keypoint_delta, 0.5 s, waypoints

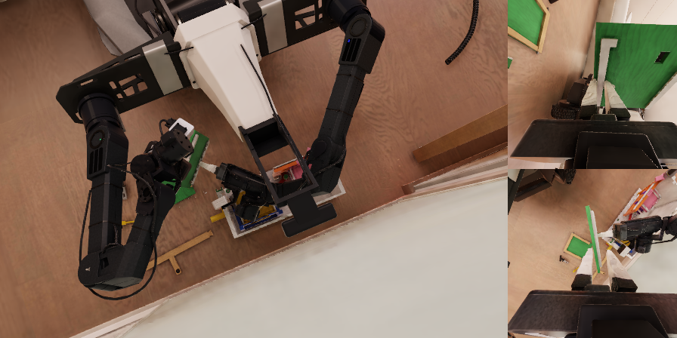R -177 1088 186, 24 93 26, 83 -6 -55, 21. L -140 1259 199, -92 13 37, -16 -99 -6, 11. Camera 1494, 0 99 15, 100 0 0

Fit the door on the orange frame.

R494498514495500500510493510 L500500500502509501498488499
